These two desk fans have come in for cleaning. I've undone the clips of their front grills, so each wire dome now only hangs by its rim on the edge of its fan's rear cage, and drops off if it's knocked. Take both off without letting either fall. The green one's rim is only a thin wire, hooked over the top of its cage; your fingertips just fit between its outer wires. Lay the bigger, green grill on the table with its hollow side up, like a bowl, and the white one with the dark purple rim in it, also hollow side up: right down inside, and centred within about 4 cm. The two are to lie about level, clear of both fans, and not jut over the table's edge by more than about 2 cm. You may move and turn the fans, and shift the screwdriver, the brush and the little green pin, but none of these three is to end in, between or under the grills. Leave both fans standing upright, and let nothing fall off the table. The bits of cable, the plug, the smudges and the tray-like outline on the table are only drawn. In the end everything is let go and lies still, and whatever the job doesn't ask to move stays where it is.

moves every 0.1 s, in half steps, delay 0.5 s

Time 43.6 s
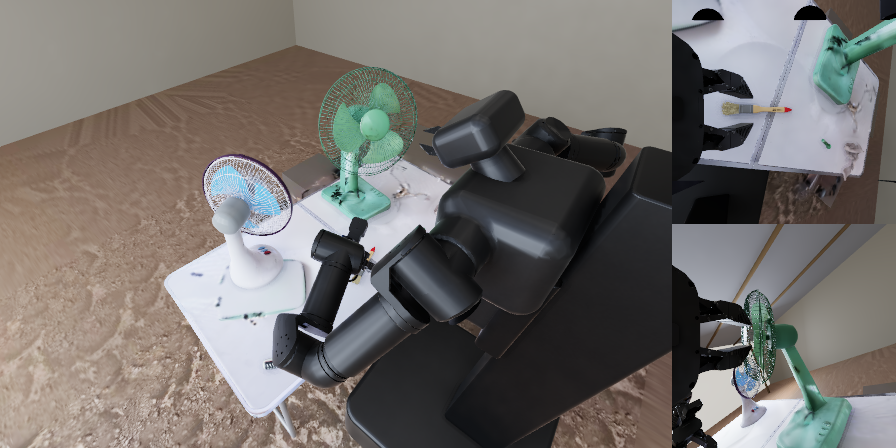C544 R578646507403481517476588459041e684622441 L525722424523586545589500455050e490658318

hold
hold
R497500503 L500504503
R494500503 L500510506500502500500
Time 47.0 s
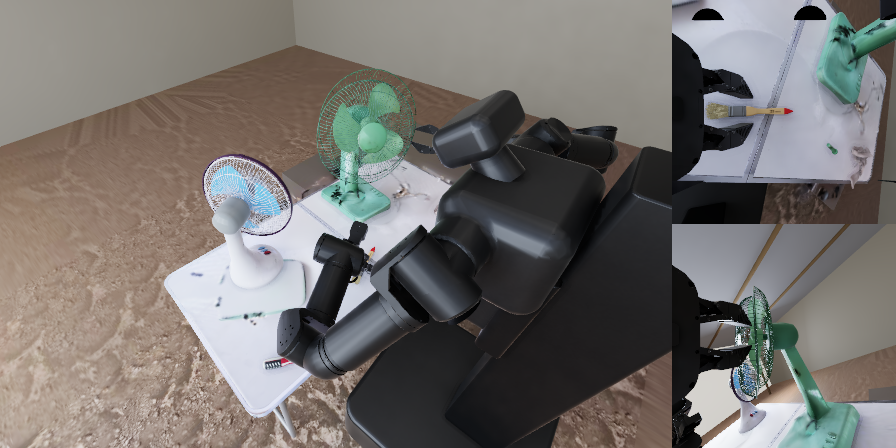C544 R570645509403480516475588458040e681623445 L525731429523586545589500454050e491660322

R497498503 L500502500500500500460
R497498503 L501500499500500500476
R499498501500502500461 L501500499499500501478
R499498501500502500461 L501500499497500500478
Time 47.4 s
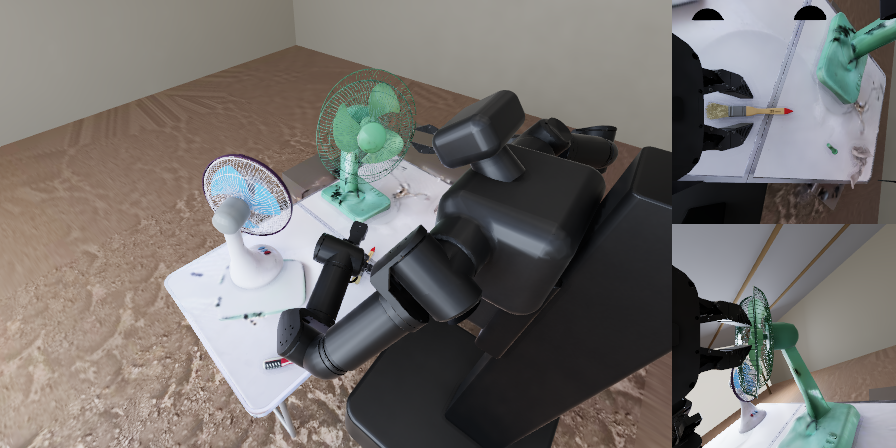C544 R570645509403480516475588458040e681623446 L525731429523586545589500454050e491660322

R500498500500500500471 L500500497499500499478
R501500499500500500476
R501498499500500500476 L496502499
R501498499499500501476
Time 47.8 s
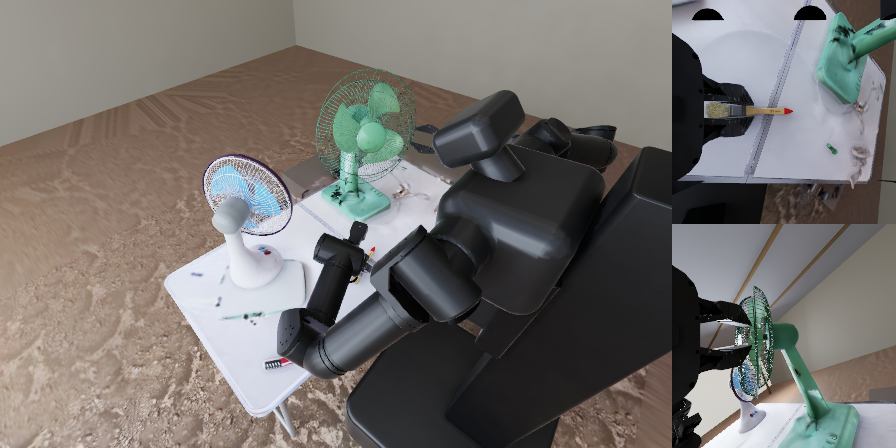C544 R569645510403480516475588459035e681623446 L525731429523586545589500454022e491660322

hold
hold
hold
hold
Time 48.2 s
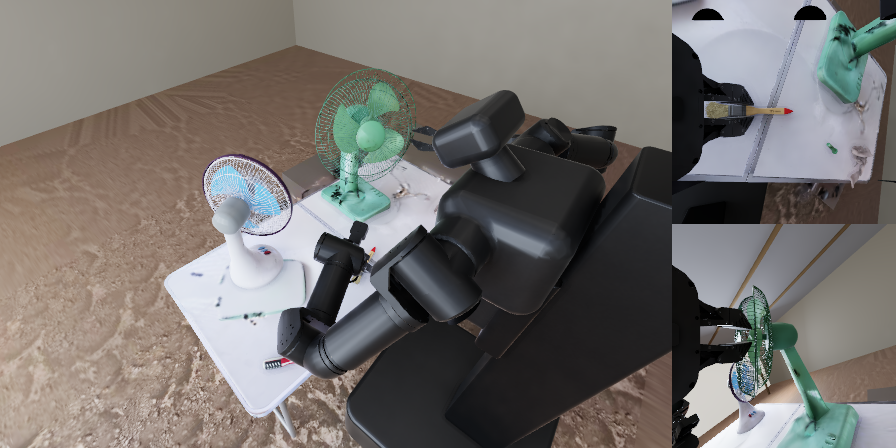C544 R569645510403480516475588459026e681623446 L526731429523587544589500454022e491660323

R500498497501500499490
R500498497500498497490
R500498497501498496490
Re500502497 Le500500500
hold
R499502499501498496490
R497502497
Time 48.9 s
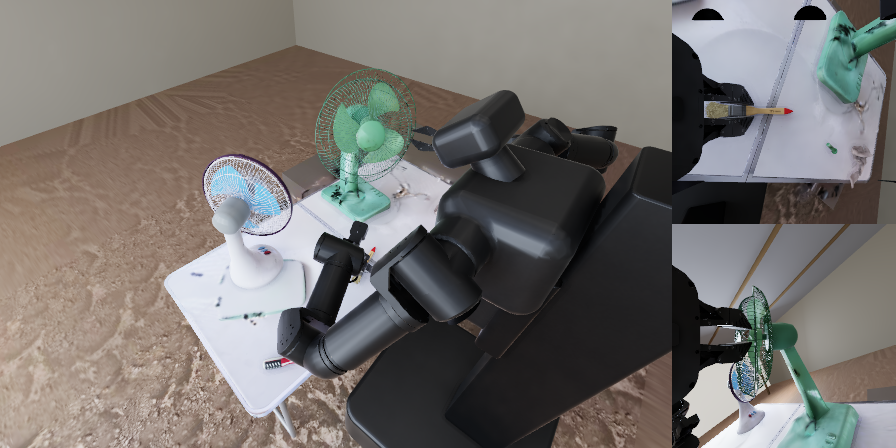C544 R569645510403481516475588459026e681623445 L526731429523587544589500454022e491660323

R497502497
R499504496
R499504496
R497504497
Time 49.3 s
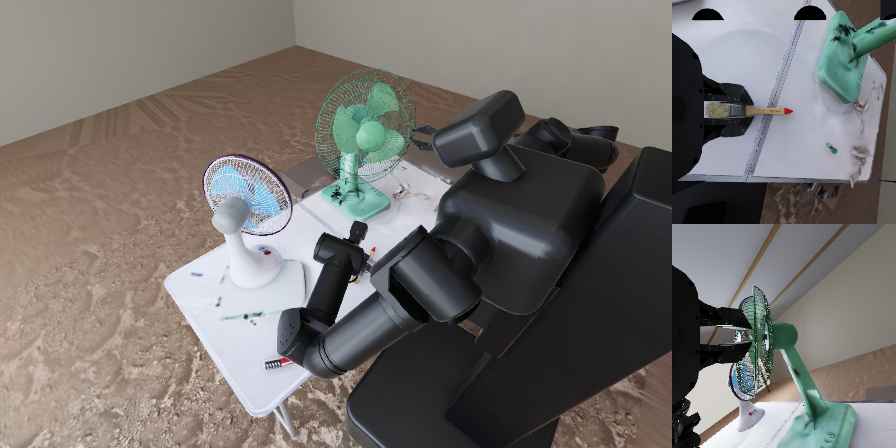C544 R569645510403482516477588459026e682623445 L526731429524587544589500454022e491660323

R497504497
R499504499
R499504499
R499504499
R499504499
R499504499
R500504497
R500504497
R500504497
R500504497
R500504497
R500504500
R500500500
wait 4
L497474497
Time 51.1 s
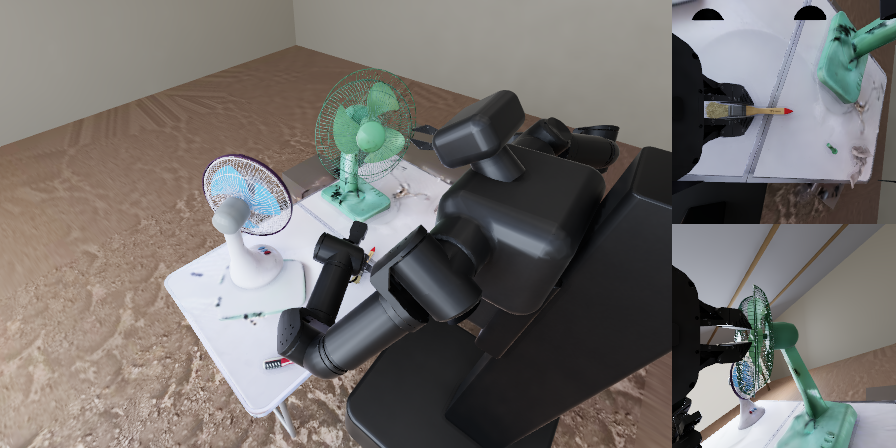C544 R569644510403483515478589459026e682623445 L526731429523587544589500454022e491660323

L494448492
L494428500
L496422504
L499450507
L501474510
L506490506
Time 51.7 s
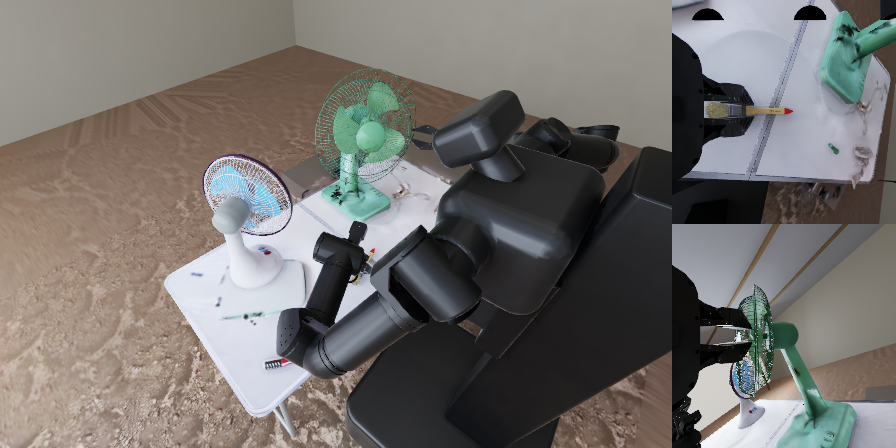C544 R569644510403483515479589459026e682623445 L525729427523588543589499454022e491660322

L506490506
L507490507
L507490507
L504492507
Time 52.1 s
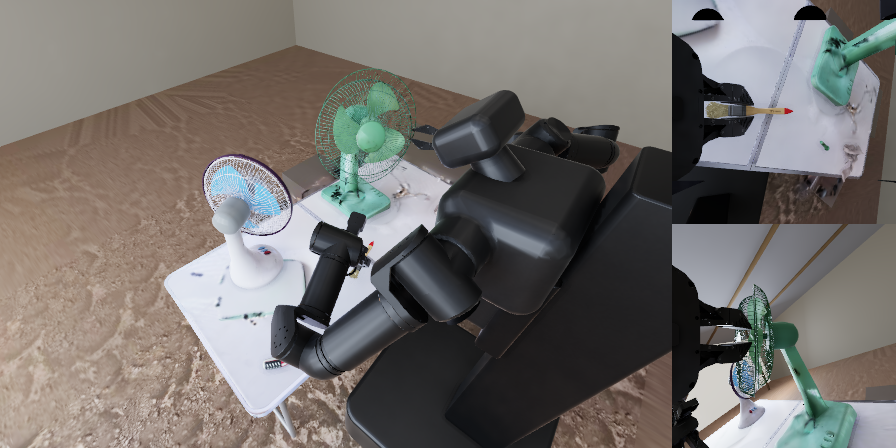C544 R569644510403483515479589459025e682623445 L523720426523587543589500455022e489658322

L504492507
L504492507
L506492506
L506494506
L504494504
L504496504
L504496504
L504496504
L504496504
L504496504
L503496503
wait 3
L476494485501490501490
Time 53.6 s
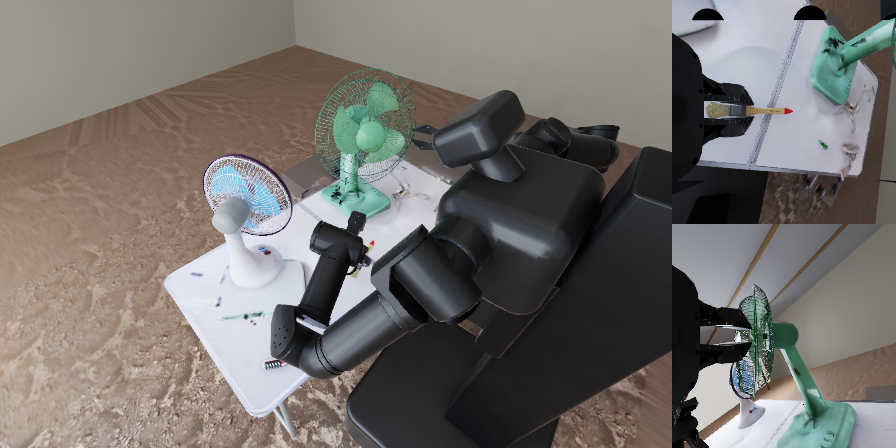C544 R569644510403483515479589459025e682623445 L524719426523587544589500454022e489658322

L452490466501480501490
L439492451499476501490
L460494466499484499490
L460494469499484499490
L450494459500480500490
L438494452499476501490
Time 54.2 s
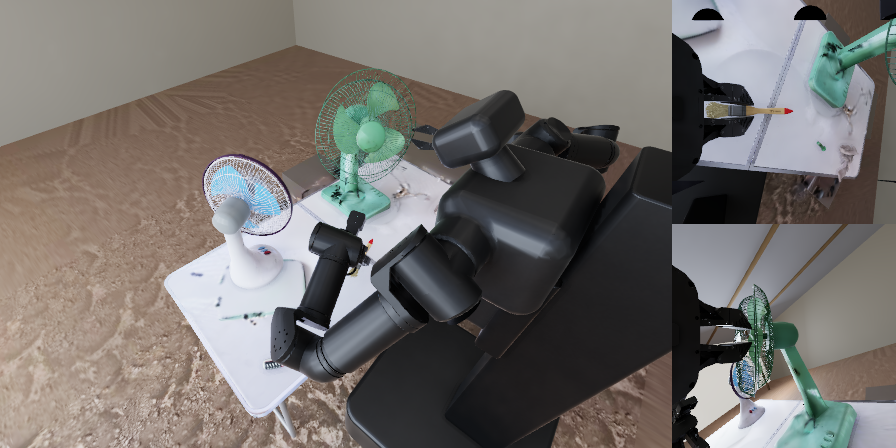C544 R569644510403483515479589459025e682623445 L521717425521586546591500458022e489658319

L460496466499484501490
L459496468500484500490e501482462
L452498458499480499490e503478452
L430498451499474501490
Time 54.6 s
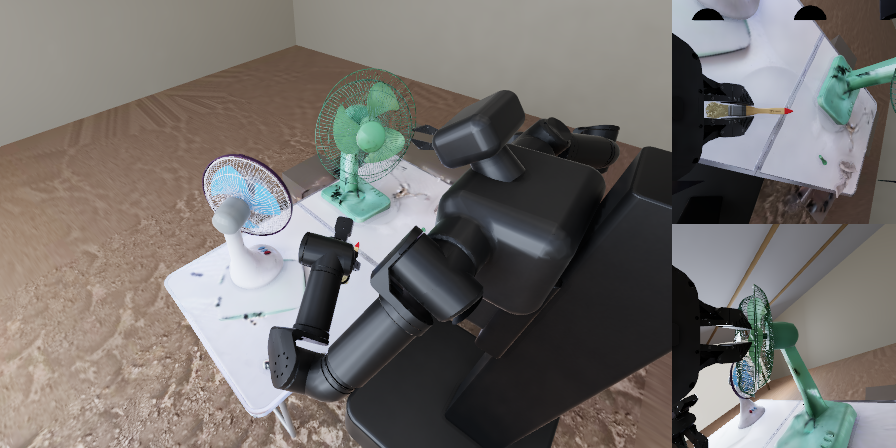C544 R569644510403483515479589459025e682623445 L511715418515586548595500470022e491657309

L459498468500484500490
L460502466499484501490
L452504458500480500490
L438506449499476501490e508472452
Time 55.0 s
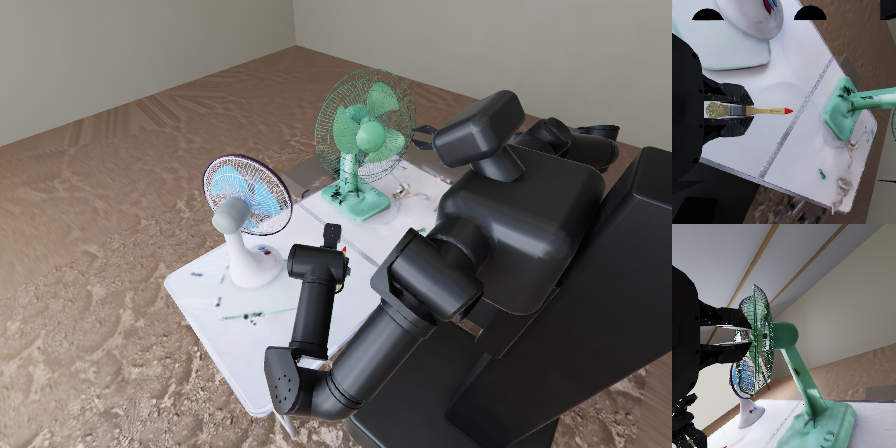C544 R569644510403483515479589459025e682623445 L502714411509586550599500483022e493655300

L459506465497484500490e500476469
L457508466497486500490
L449512458500480500490
L436516448499476501490
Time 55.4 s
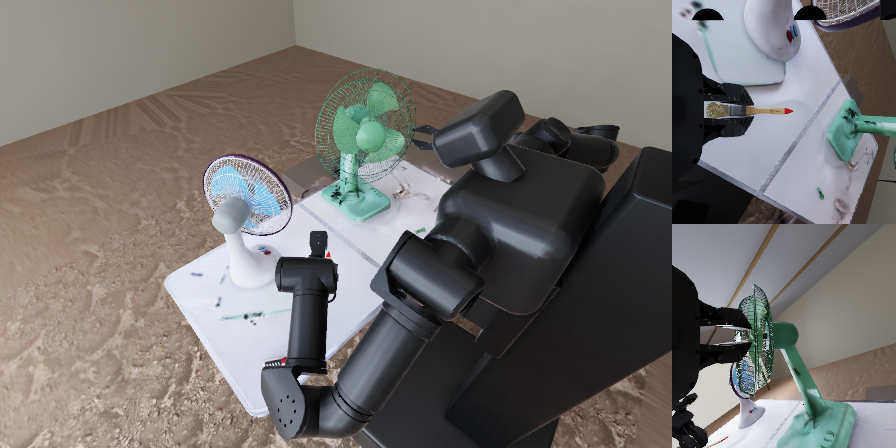C544 R569644510403483515479589459025e682623445 L494713405503586550600500495022e494653294

L462514462497484500490
L460512463497484500490
L452514458499482499490
L439518448499478499490
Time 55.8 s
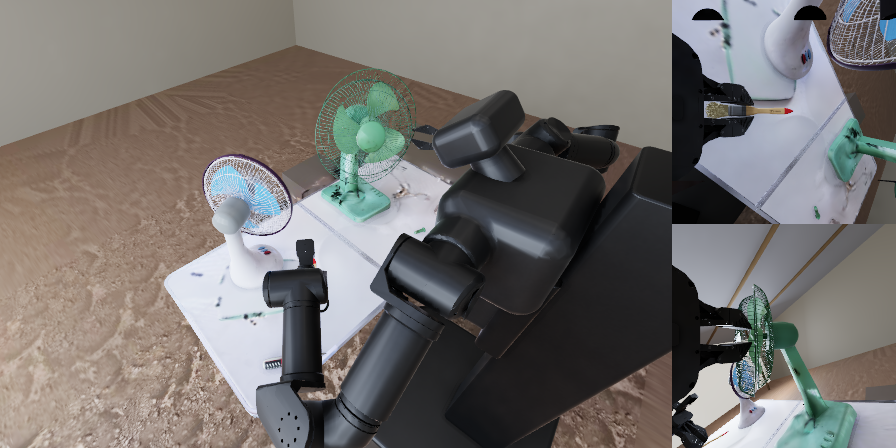C544 R569644510403483515479589459025e682623445 L483714397495586550600500509022e496648286

L460514463499484499490
L462518465499484501490
L457522463500482500490
L459526462499484499490
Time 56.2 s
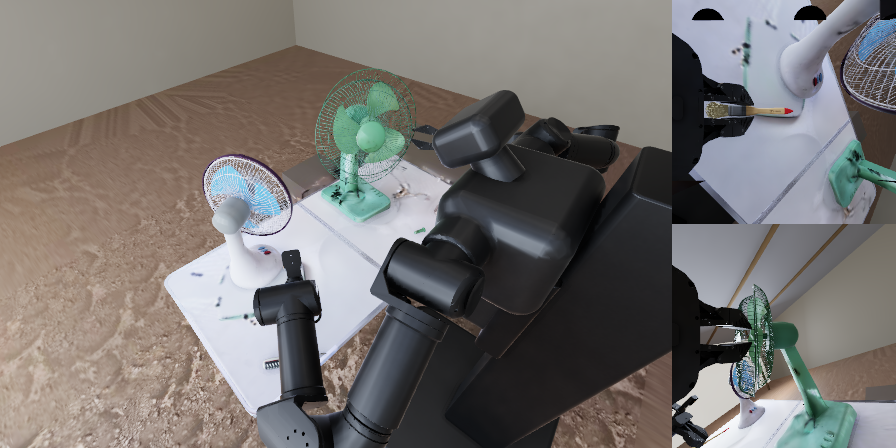C544 R569644510403483515479589459025e682623445 L474716389489586549598500522022e499646280

L473530473499490499490
L483534483497494500490
L490534484499494499490e514514503
L497520492e513512501
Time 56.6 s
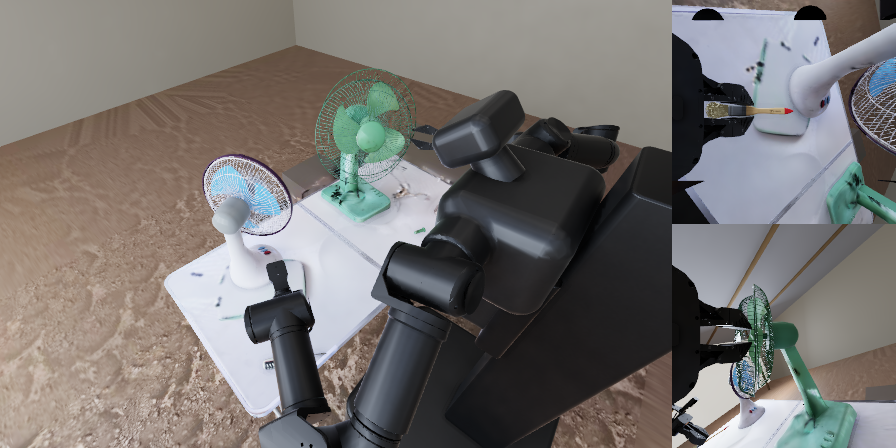C544 R569644510403483515479589459025e682623445 L464718382483586548594500534022e502645276

L500518494
L500520497
L503522497
L501516499
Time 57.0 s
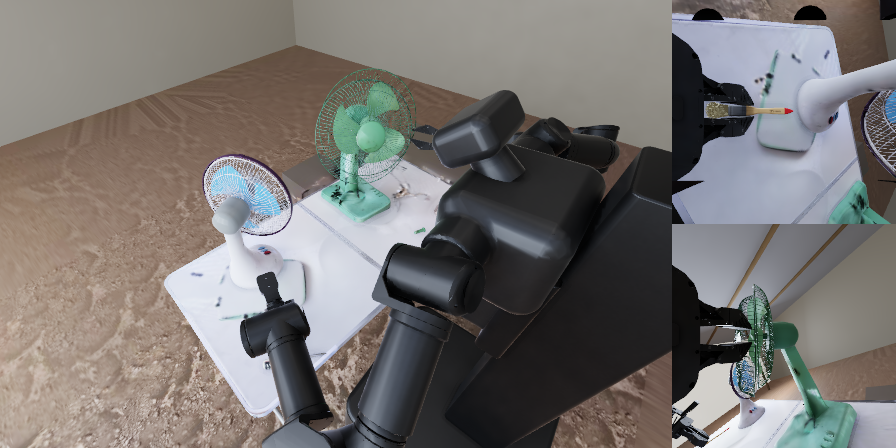C544 R569644510403483515479589459025e682623445 L459723378480587546592500540022e504645275

L500514497
L501514499
L501516499
L501514499
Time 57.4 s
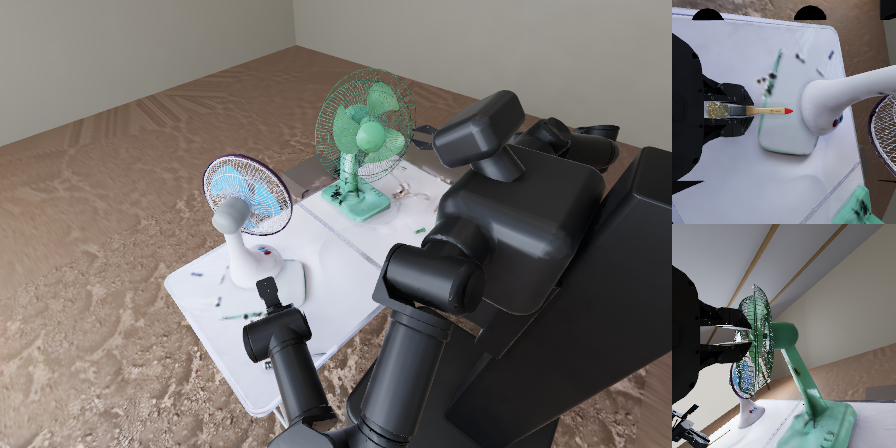C544 R569644510403483515479589459025e682623445 L458727377479586546591500542022e506647276

L501510499
L501504499
L501502499500500500521
L501502499500500500521
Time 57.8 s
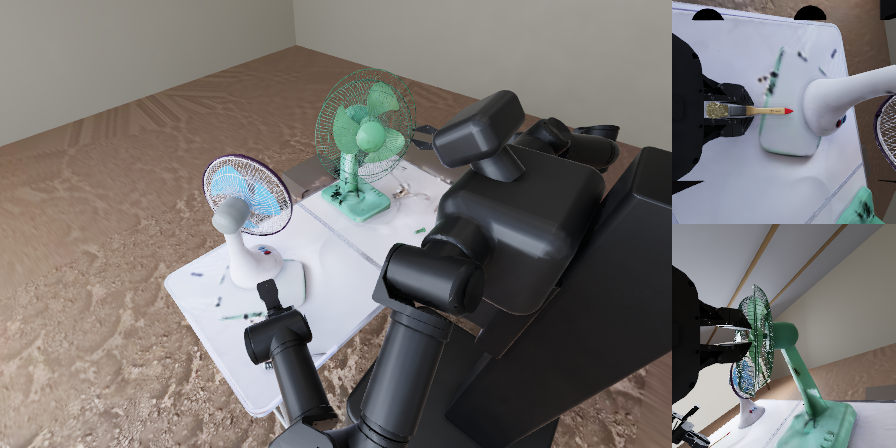C544 R569644510403483515479589459025e682623445 L458729377479586546591500542022e506648276

L500502497499500501518
L500502497499500501507
L503504497
L503504497
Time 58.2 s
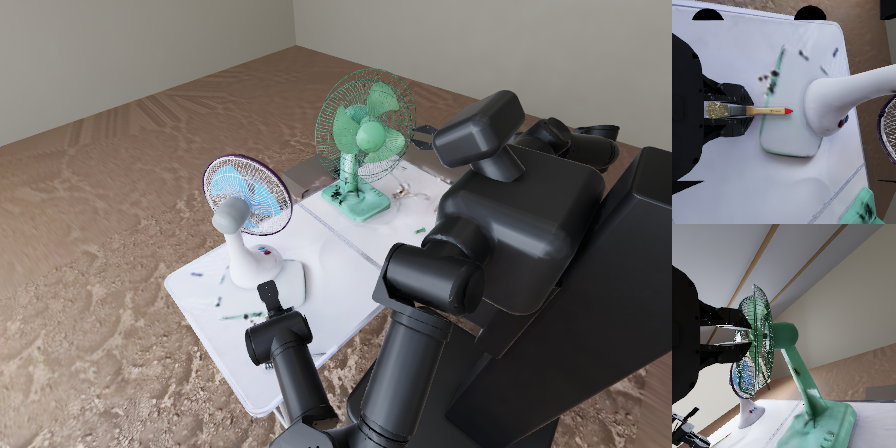C544 R569644510403483515479589459025e682623445 L458731377479587546591500542022e506648276

L503504497
L503504497
L503504497
L503504497
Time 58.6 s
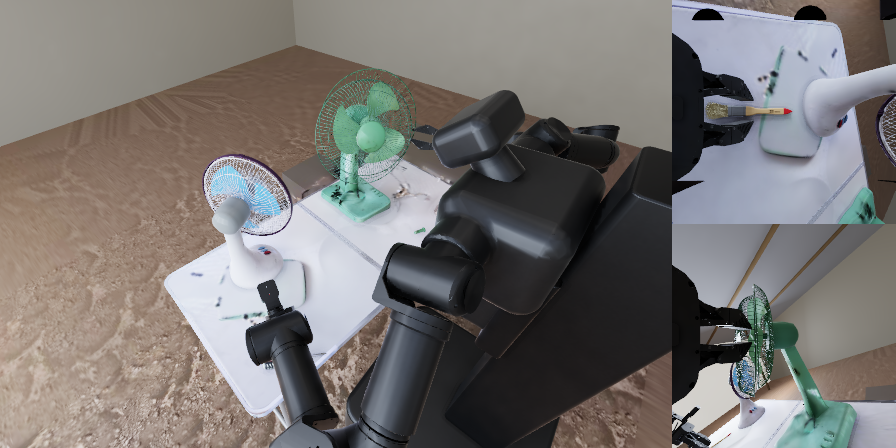C544 R569644510403483515479589459025e682623445 L458730377479586546591500542041e506648276

L503504497
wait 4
L506456500
L511410503
L517392525510506504460
L530404541514508506460
L551422554517510506469
L557426565521512507488
